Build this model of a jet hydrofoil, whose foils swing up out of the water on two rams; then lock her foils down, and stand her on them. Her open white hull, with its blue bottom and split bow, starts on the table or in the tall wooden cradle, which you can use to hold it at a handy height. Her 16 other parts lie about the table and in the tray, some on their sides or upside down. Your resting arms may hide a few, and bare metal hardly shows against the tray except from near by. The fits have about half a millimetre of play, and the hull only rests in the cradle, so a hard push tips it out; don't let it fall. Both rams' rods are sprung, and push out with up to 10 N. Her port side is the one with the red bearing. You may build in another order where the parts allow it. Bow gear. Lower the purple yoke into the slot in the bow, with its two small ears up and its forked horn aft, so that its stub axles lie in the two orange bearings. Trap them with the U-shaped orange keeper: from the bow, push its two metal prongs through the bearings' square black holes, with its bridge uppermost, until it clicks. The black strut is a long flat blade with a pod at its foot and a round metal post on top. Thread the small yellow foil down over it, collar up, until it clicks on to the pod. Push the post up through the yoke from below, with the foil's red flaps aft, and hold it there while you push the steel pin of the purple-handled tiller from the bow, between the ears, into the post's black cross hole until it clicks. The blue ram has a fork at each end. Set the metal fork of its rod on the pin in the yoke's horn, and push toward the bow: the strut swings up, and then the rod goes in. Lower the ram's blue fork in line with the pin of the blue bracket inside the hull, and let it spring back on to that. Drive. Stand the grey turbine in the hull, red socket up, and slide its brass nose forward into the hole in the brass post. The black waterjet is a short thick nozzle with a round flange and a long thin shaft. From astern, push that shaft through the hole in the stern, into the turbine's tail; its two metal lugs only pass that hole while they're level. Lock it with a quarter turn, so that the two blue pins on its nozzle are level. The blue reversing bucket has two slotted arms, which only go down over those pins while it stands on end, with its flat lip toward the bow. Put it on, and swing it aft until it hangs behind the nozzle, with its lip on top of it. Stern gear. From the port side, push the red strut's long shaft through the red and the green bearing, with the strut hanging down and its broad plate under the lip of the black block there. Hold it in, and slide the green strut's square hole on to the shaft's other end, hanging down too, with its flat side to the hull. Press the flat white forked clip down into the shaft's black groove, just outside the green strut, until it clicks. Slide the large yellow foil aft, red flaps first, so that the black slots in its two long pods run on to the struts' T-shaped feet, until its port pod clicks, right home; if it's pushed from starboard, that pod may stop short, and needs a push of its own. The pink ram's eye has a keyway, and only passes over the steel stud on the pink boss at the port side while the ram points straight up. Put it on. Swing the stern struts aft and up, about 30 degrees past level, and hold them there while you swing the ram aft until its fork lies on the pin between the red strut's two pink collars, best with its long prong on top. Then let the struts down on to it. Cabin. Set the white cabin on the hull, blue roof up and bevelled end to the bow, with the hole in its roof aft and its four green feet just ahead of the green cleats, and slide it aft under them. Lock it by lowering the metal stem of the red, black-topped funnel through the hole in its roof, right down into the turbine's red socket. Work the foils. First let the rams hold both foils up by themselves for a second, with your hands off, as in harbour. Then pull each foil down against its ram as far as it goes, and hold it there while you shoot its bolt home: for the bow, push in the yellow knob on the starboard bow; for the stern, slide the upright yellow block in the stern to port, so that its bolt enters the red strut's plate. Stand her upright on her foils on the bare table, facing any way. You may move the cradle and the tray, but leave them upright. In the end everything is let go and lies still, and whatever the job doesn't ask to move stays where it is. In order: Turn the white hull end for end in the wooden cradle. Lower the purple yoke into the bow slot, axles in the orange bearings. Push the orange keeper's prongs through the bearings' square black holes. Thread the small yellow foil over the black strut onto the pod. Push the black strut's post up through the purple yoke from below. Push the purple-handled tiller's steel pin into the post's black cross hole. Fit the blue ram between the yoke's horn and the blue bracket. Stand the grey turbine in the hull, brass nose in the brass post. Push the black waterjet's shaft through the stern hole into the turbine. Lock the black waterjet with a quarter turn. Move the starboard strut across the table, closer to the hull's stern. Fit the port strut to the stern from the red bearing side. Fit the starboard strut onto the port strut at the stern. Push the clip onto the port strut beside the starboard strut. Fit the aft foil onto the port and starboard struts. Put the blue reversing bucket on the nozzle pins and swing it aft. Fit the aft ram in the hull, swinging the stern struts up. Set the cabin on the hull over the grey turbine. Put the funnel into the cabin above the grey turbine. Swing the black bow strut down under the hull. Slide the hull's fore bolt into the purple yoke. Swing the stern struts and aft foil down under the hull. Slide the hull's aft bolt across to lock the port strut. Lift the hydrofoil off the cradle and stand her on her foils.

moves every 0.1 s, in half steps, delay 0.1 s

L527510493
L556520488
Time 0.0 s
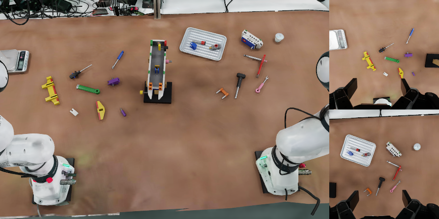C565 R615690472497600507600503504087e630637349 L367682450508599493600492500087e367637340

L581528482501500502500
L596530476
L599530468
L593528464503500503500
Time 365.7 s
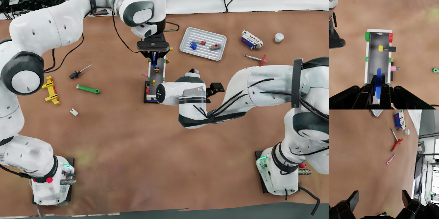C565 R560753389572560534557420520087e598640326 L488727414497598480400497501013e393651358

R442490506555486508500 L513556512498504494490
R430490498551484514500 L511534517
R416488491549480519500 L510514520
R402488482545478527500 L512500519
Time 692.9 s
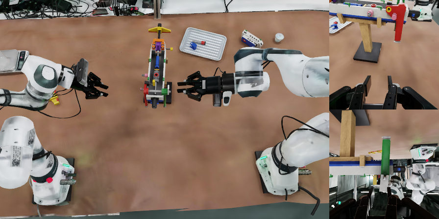C565 R514734388403524505495500400030e630633321 L430761398576565501508493401037e322649325

R514478486 L424512526499494518500
R514478486 L413512531498492520500
R514476488 L431506528498494516500
R511480491 L426506530499494518500
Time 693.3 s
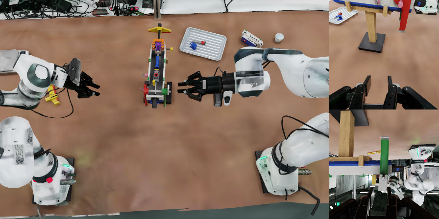C565 R514733387403525504496499400030e630633320 L419764400571570503511492401037e324646319

R508486493 L421506534499494518500
R504494494 L411508541498492520500
R500498496 L428504536498494516500
L424504537499492518500
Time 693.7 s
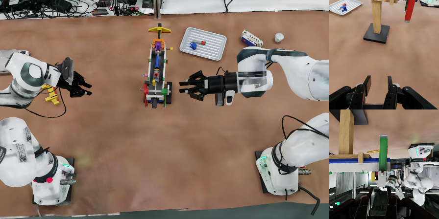C565 R516731386403524504496499400030e632633318 L409766402567574504515492401037e327644315

L418506538497492519500
L406508540498492520500
L426504535499494518500
L420504537497494519500
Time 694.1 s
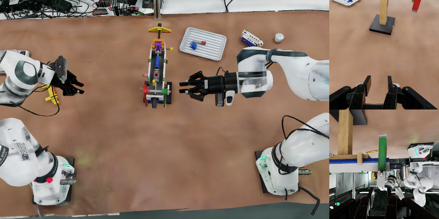C565 R516731386403524503496498400030e632633318 L398768405562578506519493402037e331642314

L416506538497494519500
L403508542498492520500
L420504537496494517500
L416506537497494519500
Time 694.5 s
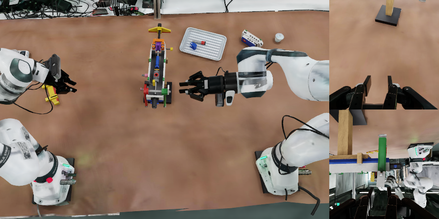C565 R515731386403524503496498400030e632633317 L388770408557582508523493403037e334640314

L411506536497494519500
L397508540498492520500
L417506534498494516500
L413506535499494518500
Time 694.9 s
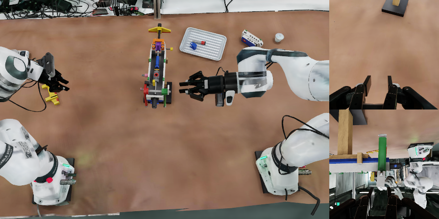C565 R515731386403524503496498400030e632633317 L377772411552585509527494404037e337639315

L408506535499496518500
L397508540498496520500
L417504534499498518500
L414506537499498518500
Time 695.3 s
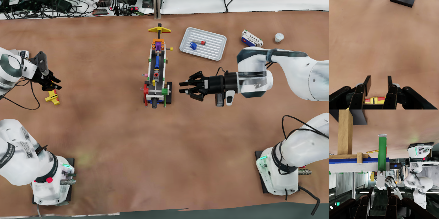C565 R515731386403524503496498400030e632633317 L366774414547588510532494405037e340638318

L412508538498498520500
L400510541498498520500
L419504535499500518500e527496539
L417502536499498518500e525498540
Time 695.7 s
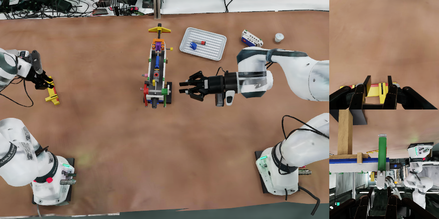C565 R515731386403524503496498400030e632633317 L354776417541591510535495406037e343638323

L414502537499498518500
L401506538498496520500
L420502532499498518500
L423502534498496516500
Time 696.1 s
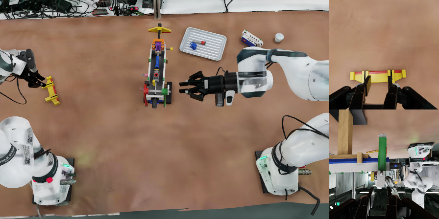C565 R515731386403524503496498400030e632633317 L343778420534593510537497407037e344638328

L427506534498494516500
L427510534500492515500
L436510535500492511500
L459510532502494506500
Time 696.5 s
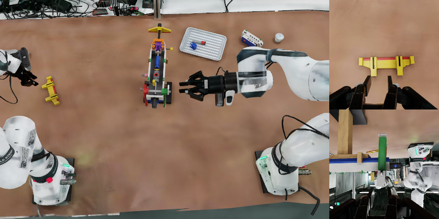C565 R515731386403524503496498400030e632633317 L332779423526596509538498408037e343639330

L480518530
L492526527
L500532526
L502532525
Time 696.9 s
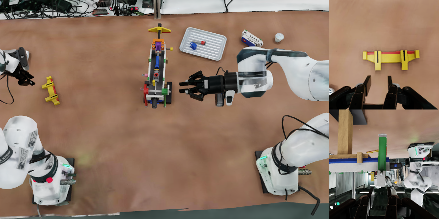C565 R515731386403524503496498400030e632633317 L328781424523597509539499408037e340640331

L502530525
L500528526
L499526524502496499500
L499524524
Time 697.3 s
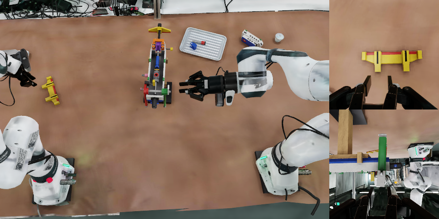C565 R515731386403524503496498400030e632633317 L328784424524597509539499408037e337642333

L499520524
L498514522
L498510520
L498510520
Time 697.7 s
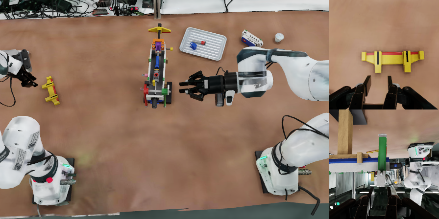C565 R515731386403524503496498400030e632633317 L329786425524597509539499408037e335643334

L497510519
L497510519
L497510519
L497508519
L499508518
L500508517
L500508515
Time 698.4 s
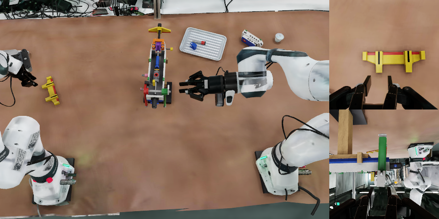C565 R515731386403524503496498400030e632633317 L328786426523597510540499408037e334644334

L499508513
L499506513
L498506512
L498506512
L498506512
L498506512
L498506512
L498506512
